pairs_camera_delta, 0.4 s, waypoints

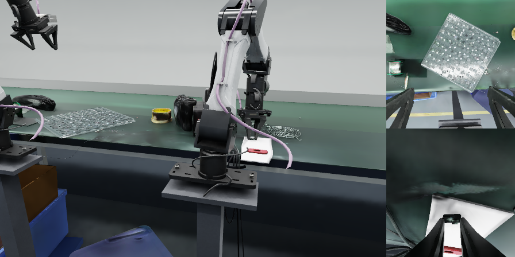R 198 25 931, -3 99 12, 100 3 2, 18. L -524 -288 972, 13 70 70, 97 7 -25, 90. Camera 337, 0 -95 -32

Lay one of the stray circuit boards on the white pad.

R: position x=+3 y=-3 z=+3 rotation rx=+1.1 ry=+0.4 rz=-1.0 grip=-14
